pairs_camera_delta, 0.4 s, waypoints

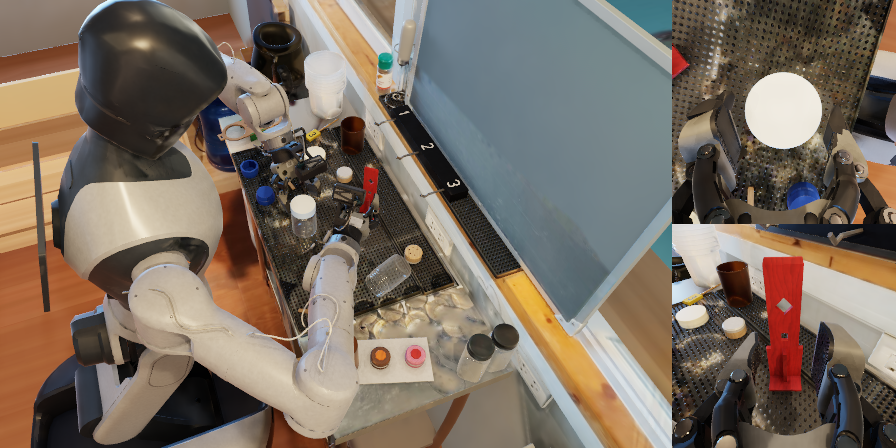R 71 -63 1260, 34 -74 58, 94 27 -21, 45. L -83 -52 1281, 33 88 35, -81 45 -37, 69. Camera 1082, 0 -62 -78

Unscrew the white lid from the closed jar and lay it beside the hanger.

R: position x=-14 y=-4 z=-3 rotation rx=-6.2 ry=-2.3 rz=+3.1 grip=+1 | L: position x=-8 y=-27 z=-15 rotation rx=-0.2 ry=+0.0 rz=-0.2 grip=+1
